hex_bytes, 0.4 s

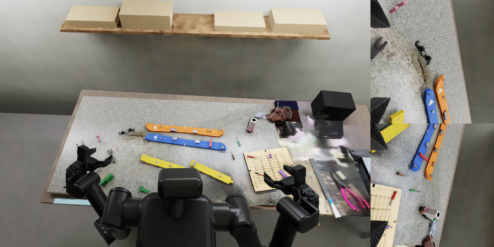R 429 1059 398, -26 58 77, 95 0 32, 103. L -464 1192 549, 33 58 74, 91 0 -40, 103. Camera 1344, 0 85 53, 100 0 0

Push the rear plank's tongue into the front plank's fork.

800800800800800800000A039239636F1842942000
